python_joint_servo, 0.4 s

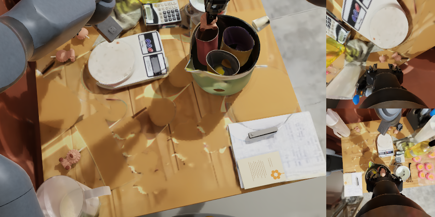R joints -115 -85 74 57 66 -23 -74, 583 1 221, -2 14 -99, 99 12 0, 25. L joints 120 75 -45 -73 -22 6 45, 668 374 74, 35 46 -82, -80 60 0, 55. Camera 145 1 856, 32 14 -94, 5 -99 -13
right.servo_j([-2.014, -1.490, 1.295, 0.995, 1.150, -0.404, -1.290])
right.gripper.move(0.025)
left.servo_j([2.091, 1.317, -0.783, -1.269, -0.386, 0.113, 0.782])
left.gripper.move(0.055)

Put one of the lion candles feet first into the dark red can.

right.servo_j([-2.054, -1.492, 1.289, 1.044, 1.142, -0.403, -1.203])
right.gripper.move(0.014)
left.servo_j([2.212, 1.310, -0.779, -1.153, -0.370, 0.091, 0.741])
left.gripper.move(0.056)
